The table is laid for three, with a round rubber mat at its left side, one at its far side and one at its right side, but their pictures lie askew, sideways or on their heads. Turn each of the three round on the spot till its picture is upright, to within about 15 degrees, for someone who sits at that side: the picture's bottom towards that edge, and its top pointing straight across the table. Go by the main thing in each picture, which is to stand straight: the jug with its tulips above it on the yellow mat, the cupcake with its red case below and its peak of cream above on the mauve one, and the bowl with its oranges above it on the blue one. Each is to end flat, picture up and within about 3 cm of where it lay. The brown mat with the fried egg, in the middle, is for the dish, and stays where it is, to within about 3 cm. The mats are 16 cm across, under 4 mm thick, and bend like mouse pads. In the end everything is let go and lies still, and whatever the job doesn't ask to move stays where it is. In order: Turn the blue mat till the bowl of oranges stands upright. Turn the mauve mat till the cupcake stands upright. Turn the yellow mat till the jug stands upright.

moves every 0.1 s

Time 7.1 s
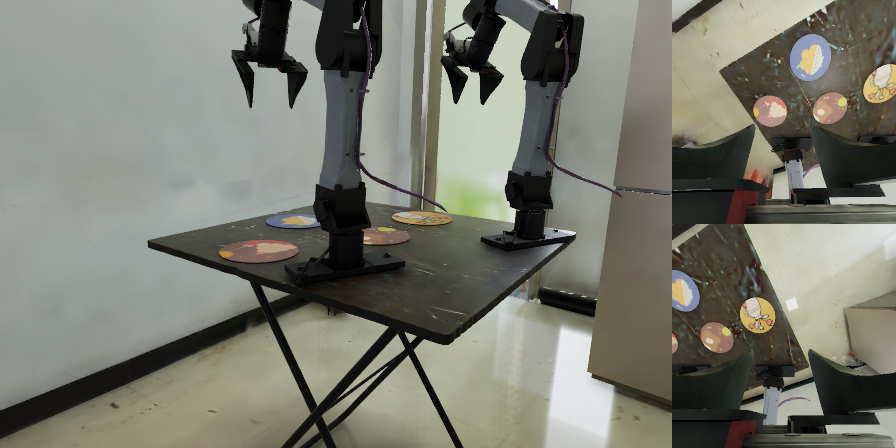C513 R584493576478587544590501544087 L461499516481590540590499545087

L503507504497507499469
L506514508494514498469
L513530516490522497483
L520542524488529497500
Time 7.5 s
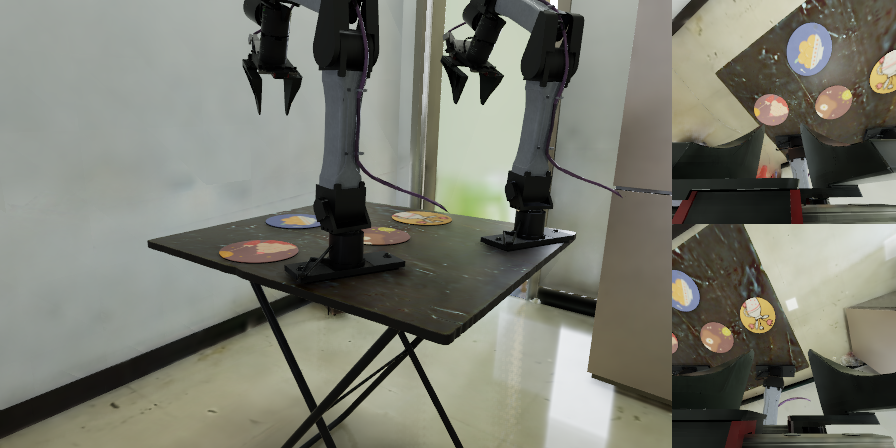C513 R584493576478587544590501544087 L463504518487593535594501533057

L526552532488532498500
L527555535489532499500
L528558534489530499500
L526559533489528500500
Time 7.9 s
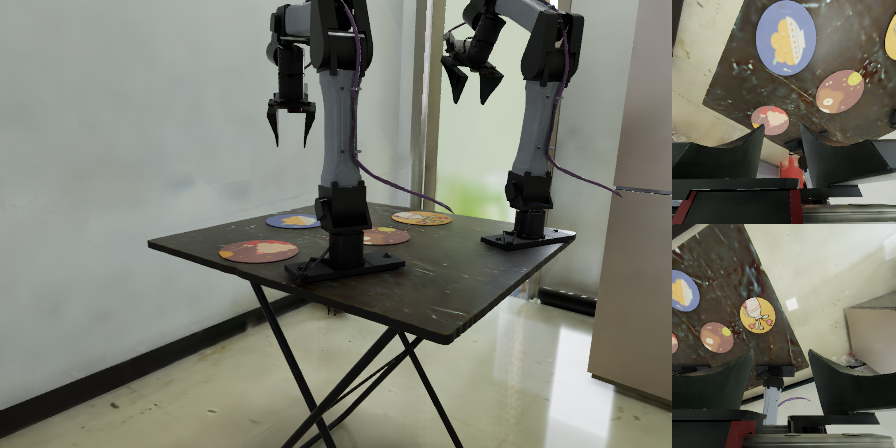C513 R584493576478587544590501544087 L473524529499597525600500501057

L525560532489527502500
L525560531489527503500
L523562529489528505500
L521563528489528506500
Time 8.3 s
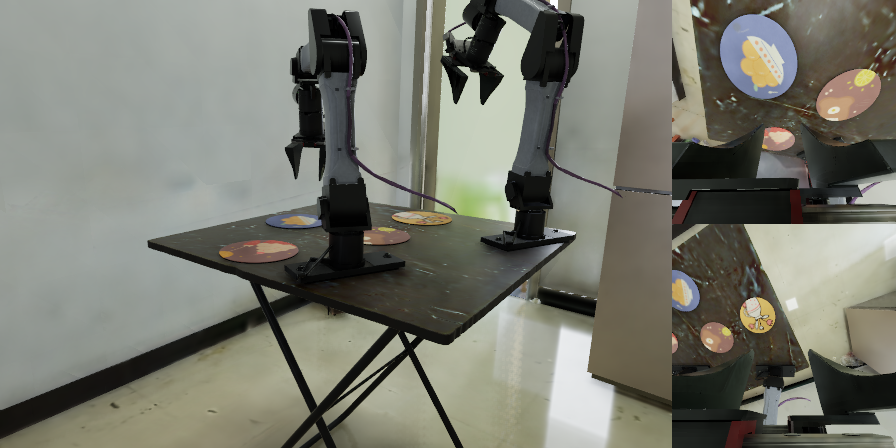C513 R584493576478587544590501544087 L483544540503599513596500472057

L516558523489527507500
L513552518490526507500
L507539512493523506500
L503529508494519506500
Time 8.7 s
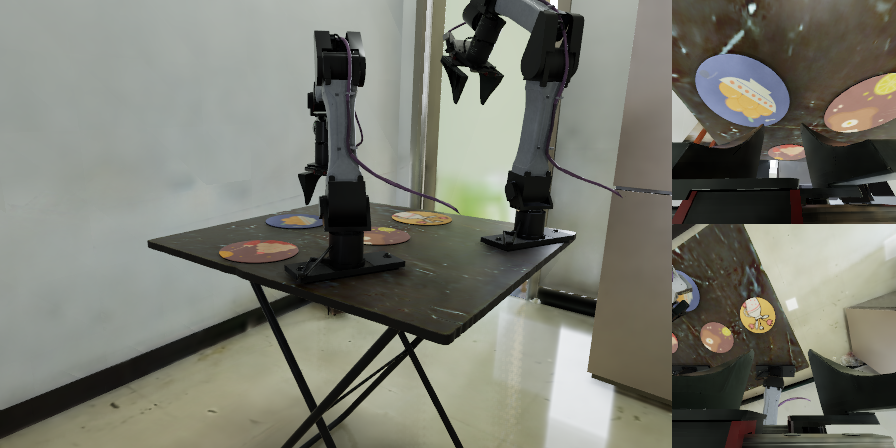C513 R584493576478587544590501544087 L488561545500600502586501450057

L500516505496513504500
L499509504498508503500
L499504504500505502500
L499503504501503501500
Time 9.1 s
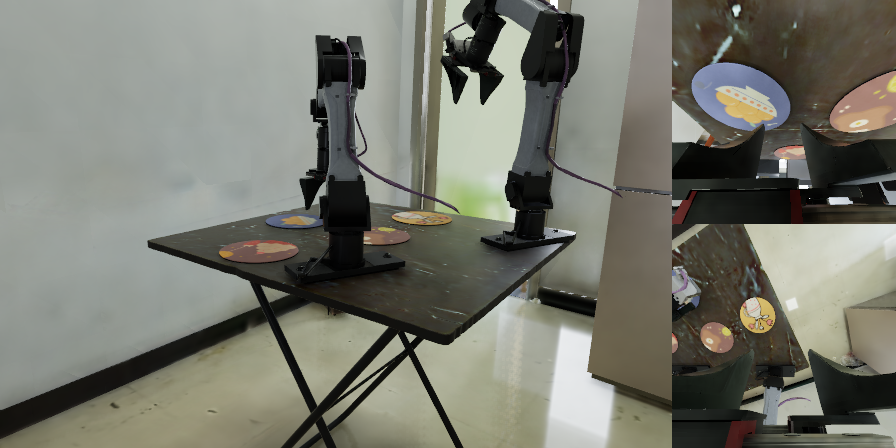C513 R584493576478587544590501544087 L488563545498600500583502444057

L500503504501503501500
L501503503
L501503501
L501503501
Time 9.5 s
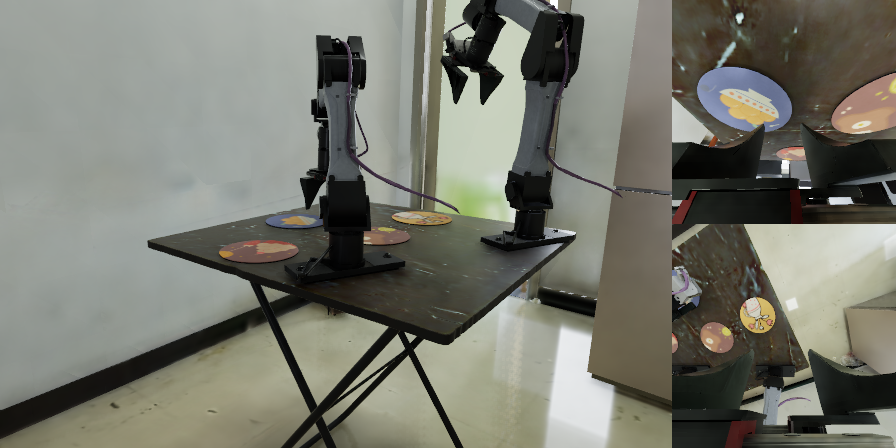C513 R584493576478587544590501544087 L488564546497600501581503442057

L500503500
L500502500
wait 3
L500502501500495500500
L501504503500490500500
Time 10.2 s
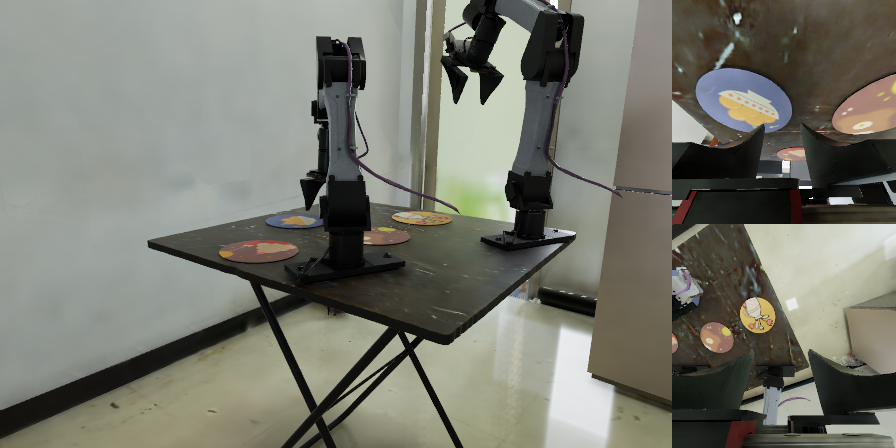C513 R584493576478587544590501544087 L488565546497600500582502442057

L501510504500486500500
L501513507500483500500
L500512507501486500500
L499511507502490500500
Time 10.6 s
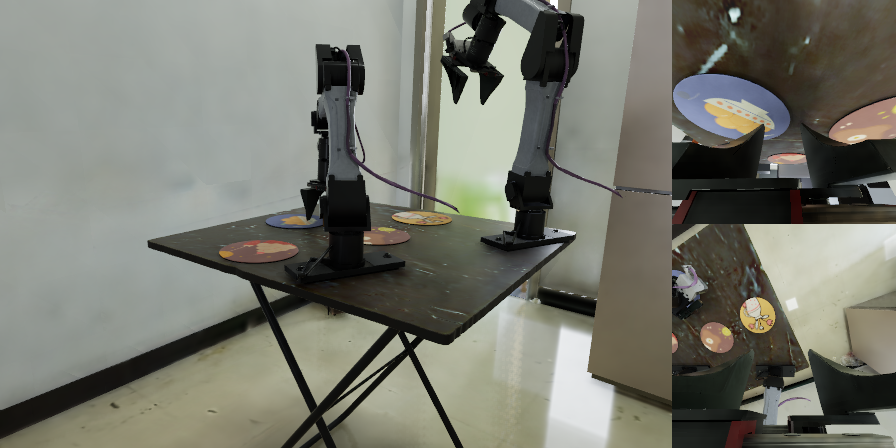C513 R584493576478587544590501544087 L489571546497600497588501452057

L498505507503494500500
L498504503502496500500
L503513495498496497500
L507521488494496495500
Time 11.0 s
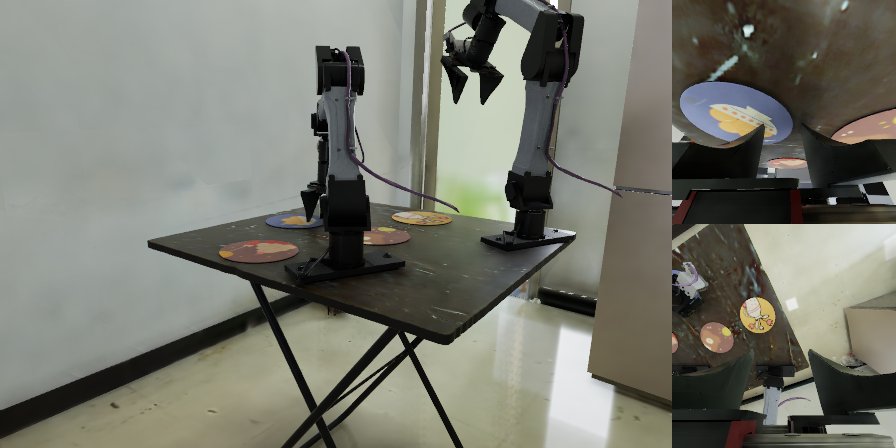C513 R584493576478587544590501544087 L489572548497600500589503454057

L510529481491497492500
L514537476488497490500
L513536476488497491495
L511535478488497491495
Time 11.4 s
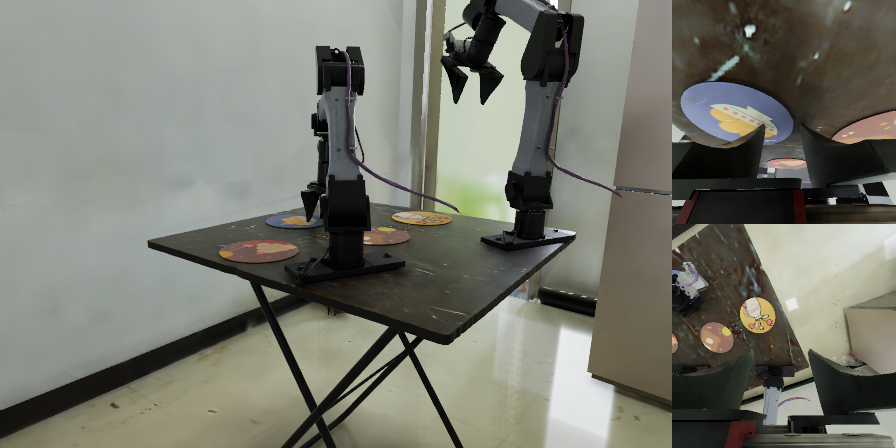C513 R584493576478587544590501544087 L488572548496600500589504454054

L509535479489497491494
L509535479488497491494
L511535478488497490494
L512535478488497490494
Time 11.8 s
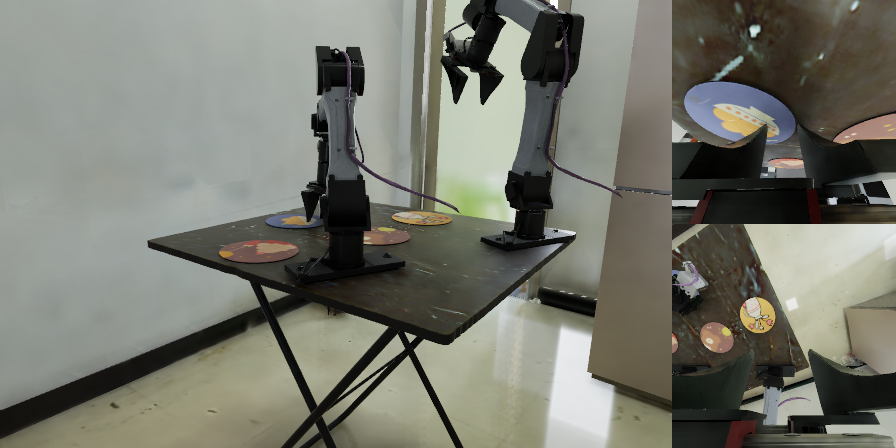C513 R584493576478587544590501544087 L488572549494600500588505454047

L513535479488490489494
L512534482488483490494
L512533486488471491494
L510533489489460492495
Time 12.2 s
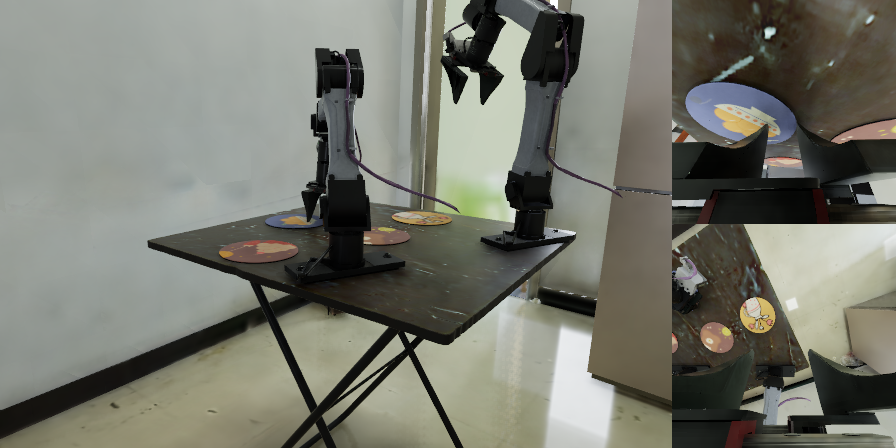C513 R584493576478587544590501544087 L487572550494600498593505465045

L508534492490453492507
L506534493491450493500
L504534493492448494500
L501534494492447495500
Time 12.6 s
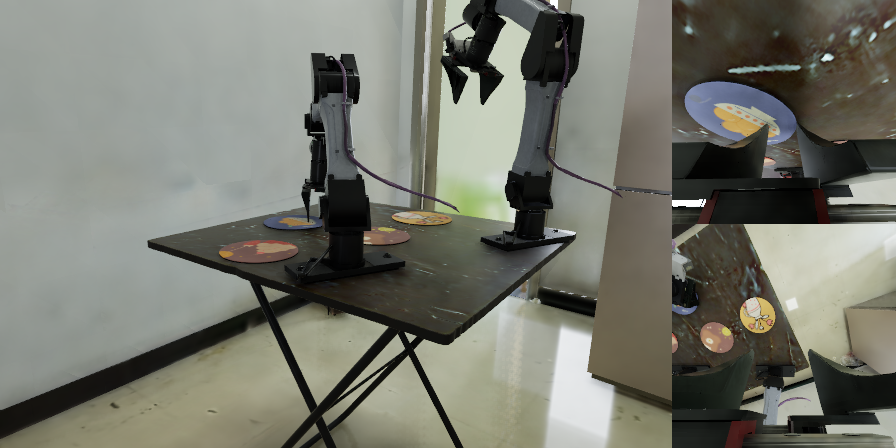C513 R584493576478587544590501544087 L486572553495600497600506507044

L499534494492447495500
L497534493492447496500
L496534492492454497500
L497535490491461497500
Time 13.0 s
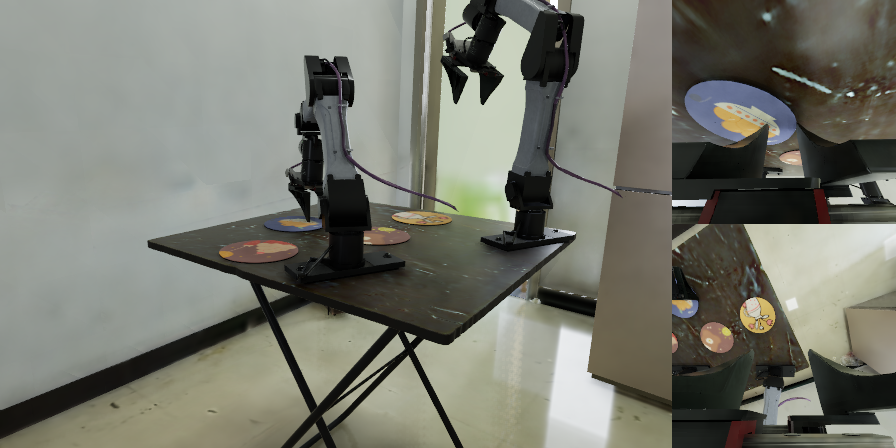C513 R584493576478587544590501544087 L483572555496600497587505549044

L498535488491473496500
L500535487491482496500
L500514494496488496514
L500493502500492497513
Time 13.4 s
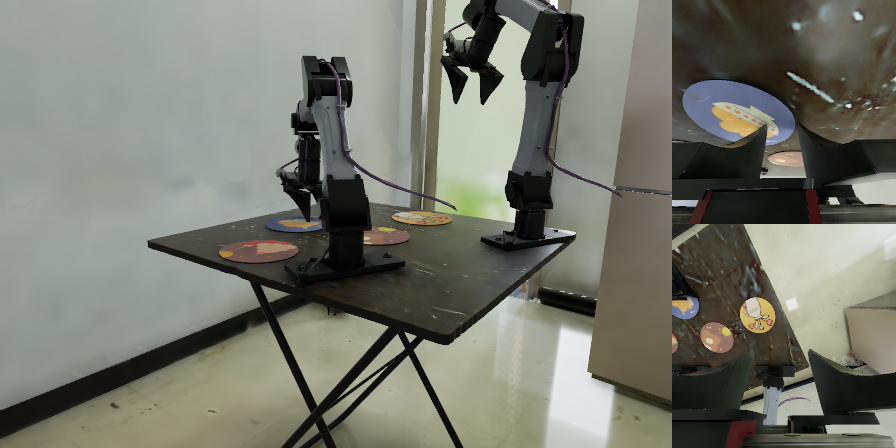C513 R584493576478587544590501544087 L483572556497600498579503561052

L500485502500494498508
L498478503500495499500
L496476508502501499500
L494477510504507499500
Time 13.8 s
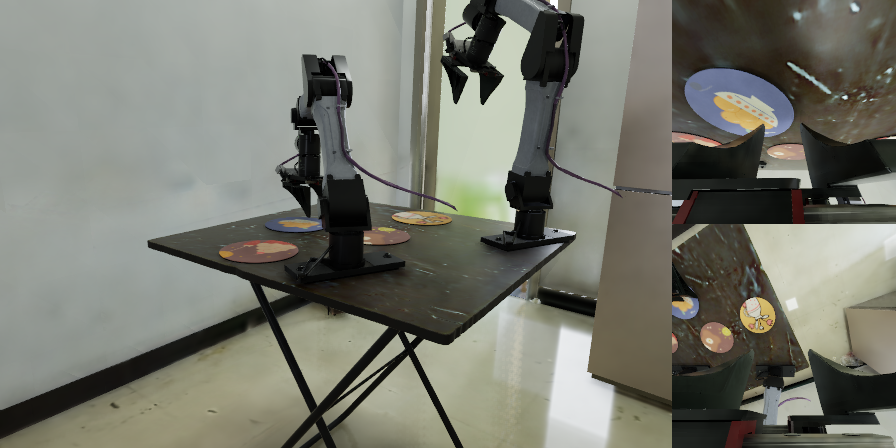C513 R584493576478587544590501544087 L483568555499600495579504561056

L490478508503521499500
L487477506503534498500
L479478508503547497500
L473481508503555497500
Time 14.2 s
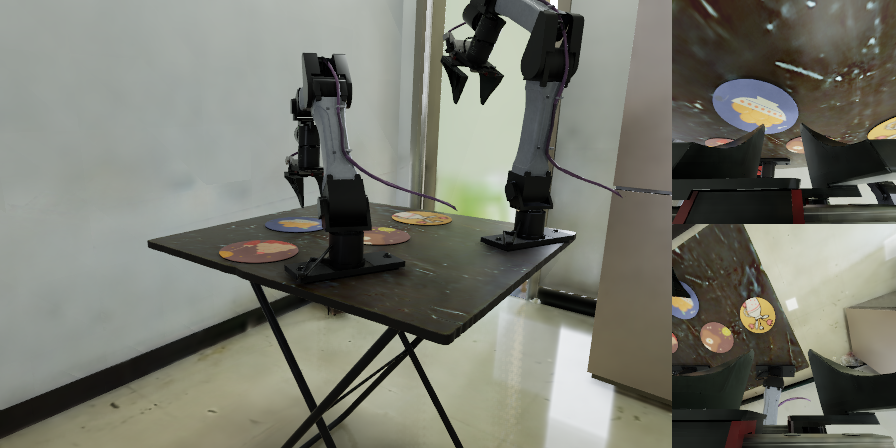C513 R584493576478587544590501544087 L481563557499600497595502531056

L467488508502560497500
L464492507501562497500
L464498507501564496500
L466501507501565496500
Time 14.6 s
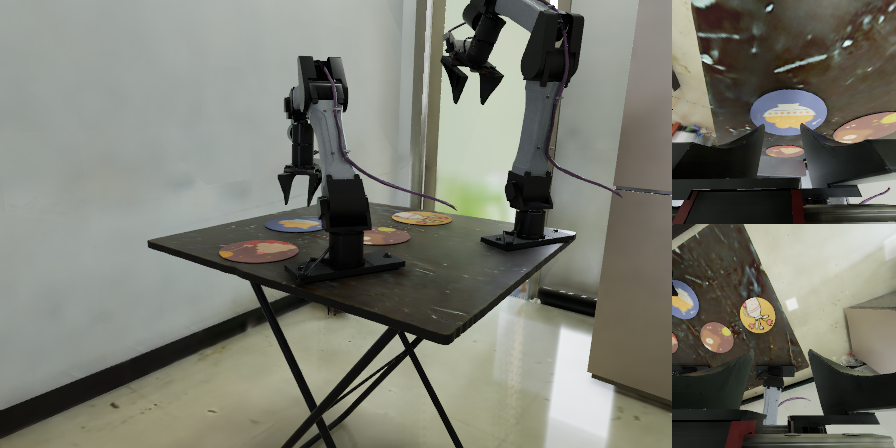C513 R584493576478587544590501544087 L473562557499600496596500471056

L472502507501560496500
L478504506501554496500
L485505504501542496500
L490505502500533496500
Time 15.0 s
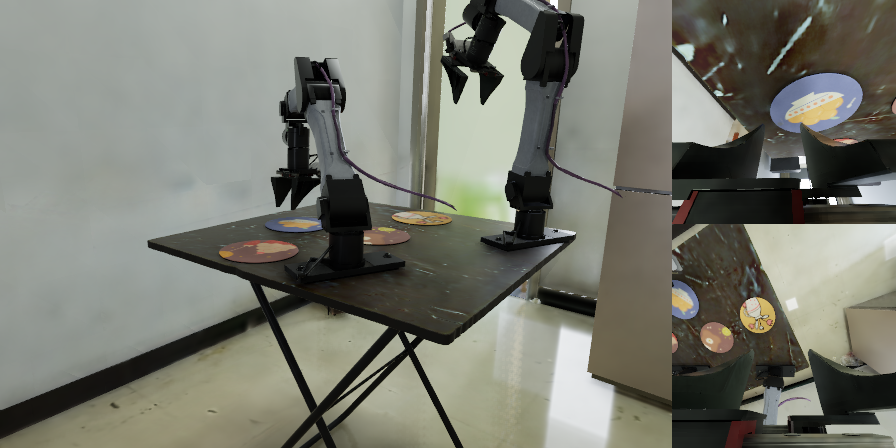C513 R584493576478587544590501544087 L468565556499600494569496428056

L494500502501520497500
L496497502502511497500
L497496501502504497500
L498495500502501497500
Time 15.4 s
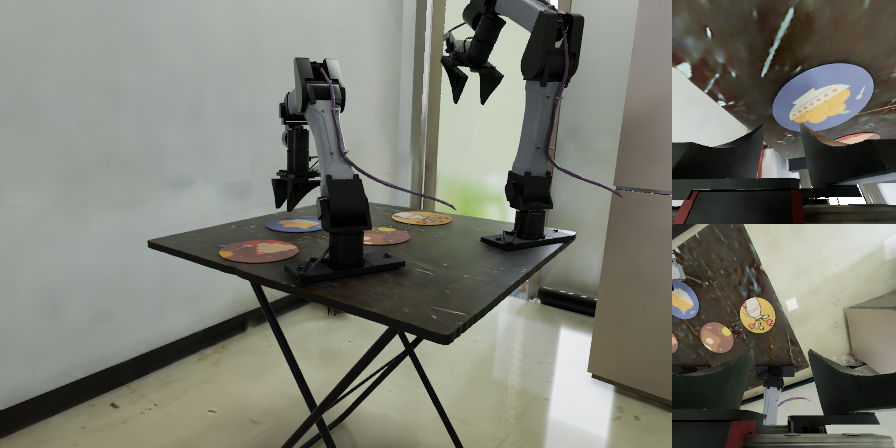C513 R584493576478587544590501544087 L467565556499600494558495419056

L498495500502500497500
L498495500502499497500
L499495500502499498500
L500495500
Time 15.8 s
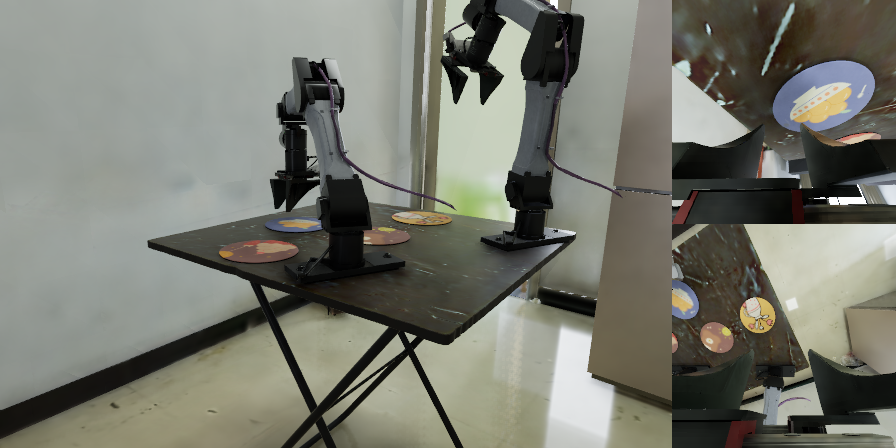C513 R584493576478587544590501544087 L466566556501600494558495419056

L501495501
L501495501
L500495501
L500495501
L499495500
L499495501
